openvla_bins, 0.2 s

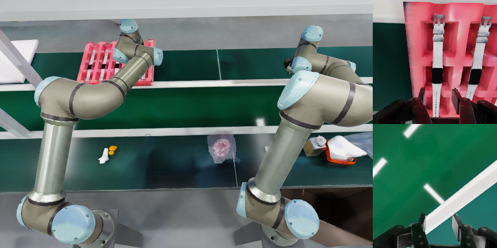R 568 -260 1194, 18 34 92, -73 -58 36, 45. L -258 -389 1307, 0 17 98, -100 4 0, 45. Camera 1026, -1 -51 -86

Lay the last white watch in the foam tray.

128 128 128 128 128 128 130 128 130 126 128 128 128 132
